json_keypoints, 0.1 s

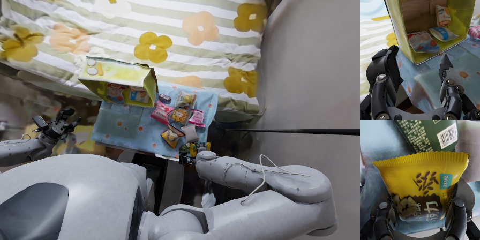R 183 -324 19, 17 4 -98, 96 24 18, 74. L 239 350 147, 84 -54 1, -54 -84 1, 55. Camera 215 -202 868, 14 3 -99, 19 -98 0
{"right": {"points": [161.7, -328.9, 137.3, 137.5, -335.2, 10.8, 227.6, -312.9, 27.6]}, "left": {"points": [137.7, 414.5, 145.9, 218.8, 318.5, 147.4, 259.1, 381.9, 147.1]}}

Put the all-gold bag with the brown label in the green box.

{"right": {"points": [160.8, -324.5, 144.7, 138.4, -330.3, 18.5, 225.1, -308.9, 34.8]}, "left": {"points": [137.7, 414.4, 145.8, 218.9, 318.4, 147.5, 259.2, 382.0, 147.1]}}
